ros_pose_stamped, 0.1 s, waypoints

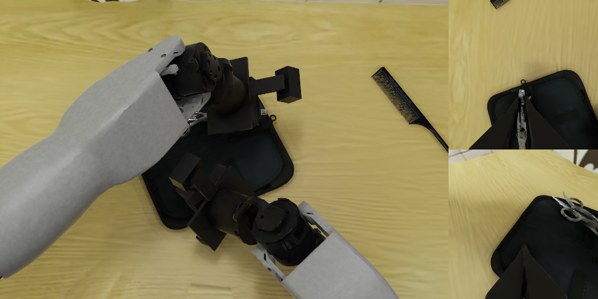R 441 86 19, 41 67 -62, 85 -53 -2, 0. L 565 -13 41, 13 -43 -89, -99 -8 -10, 12. Camera 161 18 1003, 33 1 -94, 3 -100 0
right_pose: {position: {x: 0.4410, y: 0.0861, z: 0.0190}, orientation: {x: -0.789, y: -0.432, z: -0.379, w: 0.217}}
right_gripper: {position: 0.0000}
left_pose: {position: {x: 0.5647, y: -0.0131, z: 0.0411}, orientation: {x: 0.708, y: -0.667, z: 0.200, w: 0.115}}
left_gripper: {position: 0.0117}

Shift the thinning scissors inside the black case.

right_pose: {position: {x: 0.4408, y: 0.0837, z: 0.0152}, orientation: {x: -0.795, y: -0.432, z: -0.371, w: 0.210}}
left_pose: {position: {x: 0.5646, y: -0.0133, z: 0.0384}, orientation: {x: 0.705, y: -0.670, z: 0.198, w: 0.119}}
left_gripper: {position: 0.0000}
